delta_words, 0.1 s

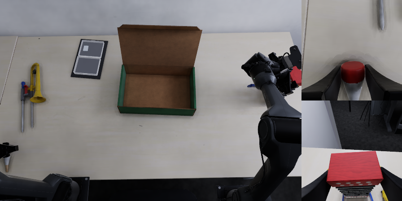R 510 724 401, 82 56 12, 15 0 -99, 76. L -591 888 164, -5 95 30, 99 0 16, 38. Camera 911, -1 92 39, 100 1 0

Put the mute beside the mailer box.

R close 7 L right 0 close 8
